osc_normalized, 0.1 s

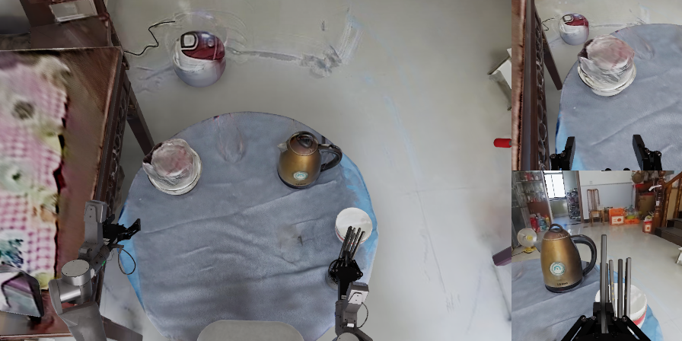R 349 -299 196, 98 -18 -8, -18 -98 -7, 6. L 468 337 264, 78 -22 -59, -25 -97 3, 70. Camera 38 -11 1358, 46 -3 -89, -6 -100 0

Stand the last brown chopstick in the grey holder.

[-0.002, 0.002, -0.020, 0.000, 0.000, 0.000, 1.00, 0.000, 0.000, 0.000, 0.000, 0.000, 0.000, -1.00]
